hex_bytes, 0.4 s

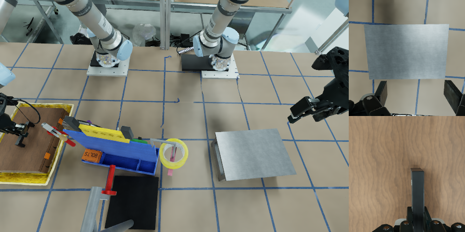R -624 697 277, 0 100 0, 100 0 -2, 15. L 398 401 224, 0 100 0, 100 0 9, 76. Camera 813, 5 87 49, 100 -5 0

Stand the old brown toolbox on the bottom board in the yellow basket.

7FF7FF832800800800FF680080080080080080021D
